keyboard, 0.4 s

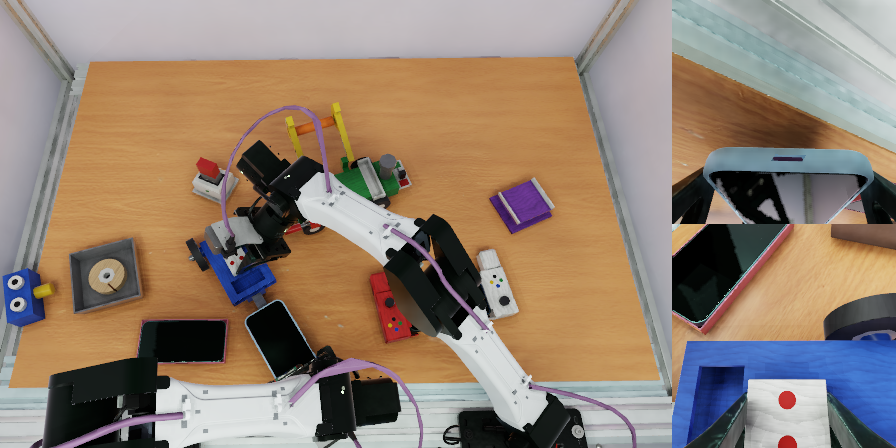R -169 808 280, -62 69 -39, -53 0 85, 36. L -53 821 88, -21 92 34, -85 0 -53, 75. Camera 863, 1 92 40, 100 -1 0

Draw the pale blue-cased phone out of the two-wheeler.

R> x11 L> a1 r24 x11
